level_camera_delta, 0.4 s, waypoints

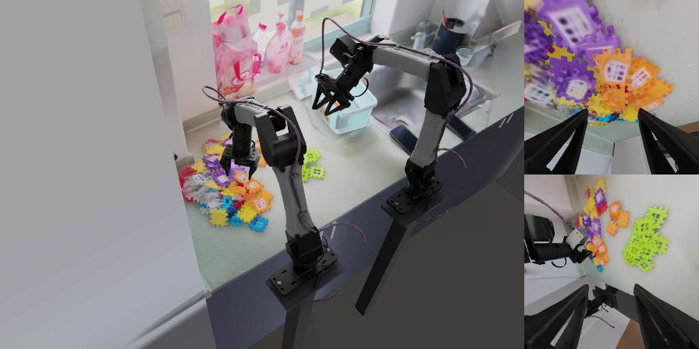R 198 860 1005, -59 77 -25, 70 64 32, 59. L -62 1014 863, -8 98 -20, 98 5 -18, 65. Camera 1093, 1 76 65, 100 -1 0

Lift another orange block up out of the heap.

R486479463494492506501 L500504494496500500499
